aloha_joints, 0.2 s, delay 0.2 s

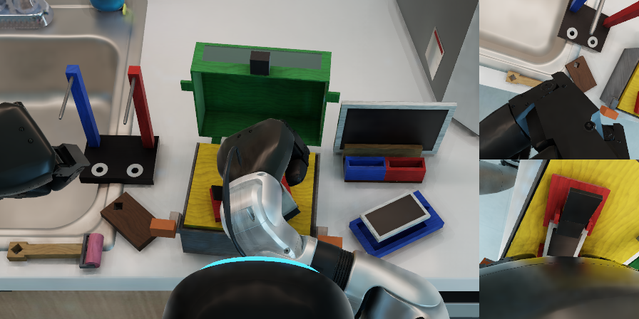R joints -57 -11 60 6 -96 45 71, 342 -19 73, 9 -25 -97, 90 44 -3, 44, tips -43 56 122, -41 108 117, -61 44 48. L joints -44 95 -44 14 23 -52 18, 295 232 149, 16 -13 -98, 33 -93 17, 0, tips 35 86 117, 35 91 113, 60 45 48. Camera -114 -2 757, 59 3 -81, 4 -100 -2
[-0.765, 1.654, -0.763, 0.236, 0.401, -0.906, 0.307, 0.00, 0.035, 0.086, 0.117, 0.035, 0.091, 0.113, 0.060, 0.045, 0.048, -0.988, -0.192, 1.051, 0.096, -1.667, 0.787, 1.241, 0.46, -0.043, 0.056, 0.122, -0.041, 0.108, 0.117, -0.061, 0.044, 0.048]

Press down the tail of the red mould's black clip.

[-0.765, 1.654, -0.763, 0.236, 0.401, -0.906, 0.307, 0.00, 0.035, 0.087, 0.117, 0.035, 0.091, 0.113, 0.060, 0.045, 0.048, -0.988, -0.192, 1.058, 0.099, -1.666, 0.799, 1.236, 0.34, -0.043, 0.056, 0.122, -0.041, 0.108, 0.117, -0.061, 0.044, 0.048]
